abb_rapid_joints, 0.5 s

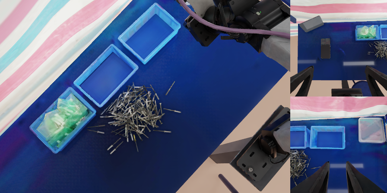R joints -13 79 62 -42 -8 -10, 340 -285 184, 52 2 -85, -1 -100 -2, 28. L joints 12 73 90 -79 6 12, 273 274 318, 48 0 -88, -2 -100 -1, 90. Camera 196 29 959, 13 -14 -98, -73 -68 0
T_ROB_R: MoveAbsJ [-13.3,79.4,61.6,-42.0,-7.8,-10.1], vmax, fine, tool0;
T_ROB_R: g_MoveTo 28.3;
T_ROB_L: MoveAbsJ [11.9,73.4,90.2,-78.6,5.5,12.1], vmax, fine, tool0;
T_ROB_L: g_MoveTo 89.6;

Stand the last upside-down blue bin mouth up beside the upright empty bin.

T_ROB_R: MoveAbsJ [-12.8,75.6,60.9,-43.3,-6.9,-10.5], vmax, fine, tool0;
T_ROB_R: g_MoveTo 28.8;
